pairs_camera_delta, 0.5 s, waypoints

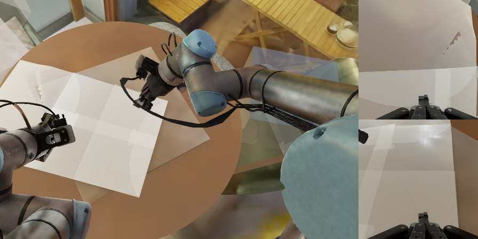R -130 -51 799, -60 41 69, 13 -80 59, 0. L -340 36 708, -1 -13 99, 29 -95 -12, 1. Camera 751, 18 -44 -88

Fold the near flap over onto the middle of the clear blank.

R: position x=+1 y=+2 z=+1 rotation rx=-0.2 ry=+0.2 rz=-0.2 | L: position x=+4 y=-10 z=-18 rotation rx=+0.2 ry=+0.0 rz=+0.0 grip=-1
